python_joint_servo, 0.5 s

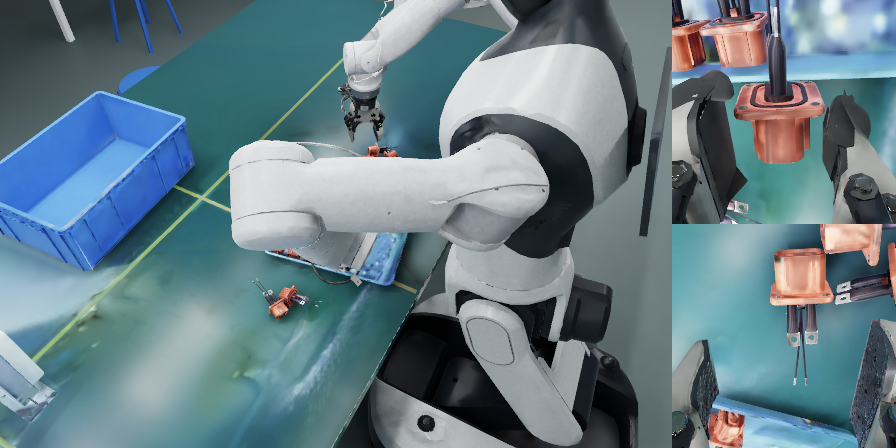R joints 22 -49 -44 -92 115 56 -13, 415 -252 98, -1 -2 -100, -80 -61 2, 64. L joints -27 -48 70 -129 33 17 -10, 274 147 90, 25 -44 -86, -97 -11 -23, 38. Camera -48 752 980, 32 -58 -75, -88 -48 0
right.servo_j([0.381, -0.859, -0.767, -1.605, 2.006, 0.981, -0.234])
right.gripper.move(0.064)
left.servo_j([-0.468, -0.846, 1.224, -2.248, 0.577, 0.301, -0.176])
left.gripper.move(0.038)

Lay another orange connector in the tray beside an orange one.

right.servo_j([0.467, -0.922, -0.915, -1.559, 1.939, 0.935, -0.064])
right.gripper.move(0.065)
left.servo_j([-0.416, -0.864, 1.190, -2.279, 0.573, 0.380, -0.194])
left.gripper.move(0.025)
